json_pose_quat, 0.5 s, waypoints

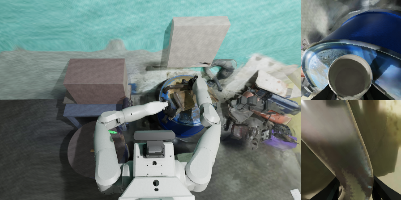R 835 -402 80, 29 6 -95, 92 -29 26, 42. L 507 -204 132, -4 -45 -89, 57 72 -39, 31. Camera -80 38 1438, 50 -3 -87, -2 -100 2
{"right": {"position": [0.835, -0.402, 0.080], "rotation": [0.063, 0.792, 0.592, 0.137], "gripper": 0.042}, "left": {"position": [0.507, -0.204, 0.132], "rotation": [0.050, 0.296, 0.927, -0.226], "gripper": 0.031}}

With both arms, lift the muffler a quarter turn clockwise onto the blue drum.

{"right": {"position": [0.846, -0.399, 0.080], "rotation": [0.075, 0.784, 0.596, 0.156], "gripper": 0.000}, "left": {"position": [0.515, -0.208, 0.122], "rotation": [0.072, 0.288, 0.925, -0.235], "gripper": 0.000}}
